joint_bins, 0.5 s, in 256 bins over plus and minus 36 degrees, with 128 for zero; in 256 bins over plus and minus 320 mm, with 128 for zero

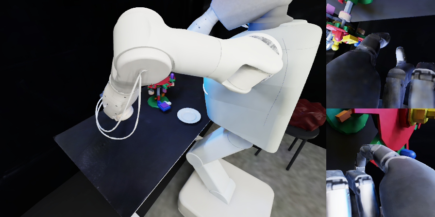R joints 132 -10 -74 91 35 -10 -11, 520 -98 168, -2 66 -75, -50 64 58, 0, tips -39 -91 193, -39 -95 193, -26 -75 100, -5 -78 93, 13 -85 83. L joints 129 -56 -80 94 -44 -40 21, 504 297 183, 34 -55 -77, 94 23 25, 22, tips -42 80 195, -42 109 195, -25 77 99, -4 79 94, 15 84 84. Camera -80 660 622, 51 -60 -62, -77 -64 0

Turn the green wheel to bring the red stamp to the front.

110 131 132 88 112 158 122 0 128 128 128 128 128 128 128 128 128 128 128 128 128 128 128 128 128 128 128 128 128 128 63 128 128 128 128 128 128 128 128 128 128 128 128 128 128 128
